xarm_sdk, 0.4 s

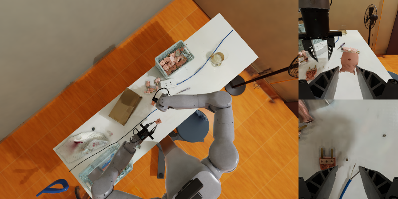R 352 -177 48, -1 0 -100, -95 -32 0, 35. L 264 -48 102, 0 -97 -23, -100 0 0, 27. Camera 394 -83 1129, 3 -5 -100, -65 -76 1
right.set_servo_cartesian([351.9, -177.4, 48.4, 179.7, 0.1, -71.3])
right.set_gripper_position(374)
left.set_servo_cartesian([264.5, -48.3, 102.1, 179.7, -76.8, -89.7])
left.set_gripper_position(298)

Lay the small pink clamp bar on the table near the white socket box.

right.set_servo_cartesian([359.1, -175.4, 50.3, 179.7, 0.0, -71.3])
right.set_gripper_position(388)
left.set_servo_cartesian([264.7, -48.1, 102.1, 179.8, -76.8, -89.9])
left.set_gripper_position(231)
